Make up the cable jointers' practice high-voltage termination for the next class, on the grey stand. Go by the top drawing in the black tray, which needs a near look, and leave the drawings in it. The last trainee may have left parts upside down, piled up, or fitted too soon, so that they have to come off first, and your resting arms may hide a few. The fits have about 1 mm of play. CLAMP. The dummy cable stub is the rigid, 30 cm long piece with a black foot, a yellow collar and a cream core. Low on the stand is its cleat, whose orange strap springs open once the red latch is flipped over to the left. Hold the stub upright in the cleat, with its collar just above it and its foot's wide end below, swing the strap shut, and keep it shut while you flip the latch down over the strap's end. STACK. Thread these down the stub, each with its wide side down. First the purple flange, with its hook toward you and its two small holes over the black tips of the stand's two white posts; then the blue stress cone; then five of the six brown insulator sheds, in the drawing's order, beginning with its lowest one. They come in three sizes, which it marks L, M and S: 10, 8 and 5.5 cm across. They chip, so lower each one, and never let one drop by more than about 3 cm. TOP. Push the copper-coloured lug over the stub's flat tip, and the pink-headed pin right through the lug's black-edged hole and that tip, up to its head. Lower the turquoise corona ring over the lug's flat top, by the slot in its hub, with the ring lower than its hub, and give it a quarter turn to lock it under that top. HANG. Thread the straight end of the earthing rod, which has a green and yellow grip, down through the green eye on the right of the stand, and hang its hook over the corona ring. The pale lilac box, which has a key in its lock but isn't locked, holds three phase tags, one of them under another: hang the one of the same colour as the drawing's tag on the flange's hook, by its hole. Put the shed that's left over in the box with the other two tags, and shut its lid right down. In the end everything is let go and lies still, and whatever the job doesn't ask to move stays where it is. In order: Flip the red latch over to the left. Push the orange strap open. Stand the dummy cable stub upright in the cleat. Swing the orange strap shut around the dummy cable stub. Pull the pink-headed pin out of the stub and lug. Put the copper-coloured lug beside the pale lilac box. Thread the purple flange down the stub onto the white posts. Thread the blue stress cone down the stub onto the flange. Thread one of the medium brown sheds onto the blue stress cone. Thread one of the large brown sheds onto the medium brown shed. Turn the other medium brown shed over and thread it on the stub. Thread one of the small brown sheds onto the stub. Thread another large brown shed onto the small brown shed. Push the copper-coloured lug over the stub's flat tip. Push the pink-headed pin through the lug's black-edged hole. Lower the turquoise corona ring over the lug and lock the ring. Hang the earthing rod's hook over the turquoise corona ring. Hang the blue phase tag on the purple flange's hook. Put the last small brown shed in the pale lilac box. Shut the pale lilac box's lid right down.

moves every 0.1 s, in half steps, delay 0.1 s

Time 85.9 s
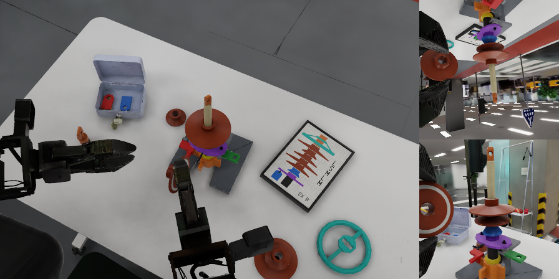C563 R486687336480524595500597476078e509679189 L468680336595520524521402499049e332666278

R483482500502504512490 L505504447460478489500
R504492501 L502502474479488495500
R504494501 L500504487493498498500
R505494502 L499504498
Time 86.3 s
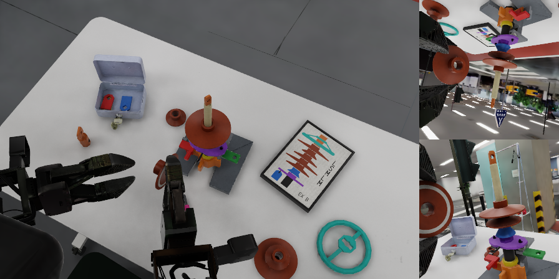C563 R481685336481521596488596476078e500682188 L469679328592519533512403522049e336669261

R505494502 L499506498
R503494503 L498506501
R503496501 L498506501
R503496501 L498506501
L500504500
